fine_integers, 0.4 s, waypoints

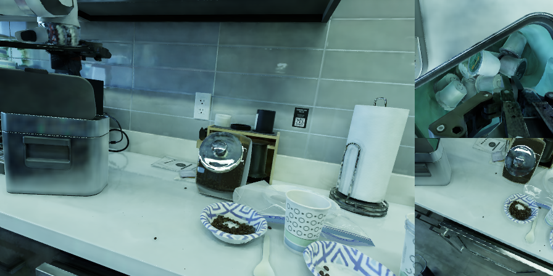R 578 364 224, 15 4 -99, 15 -99 -2, 7. Camera 258 -278 300, 84 51 -18, 54 -84 10
57833,36354,22450,-30925,-2326,-2404,736

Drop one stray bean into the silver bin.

58883,36327,17718,-30839,-2851,-2990,0
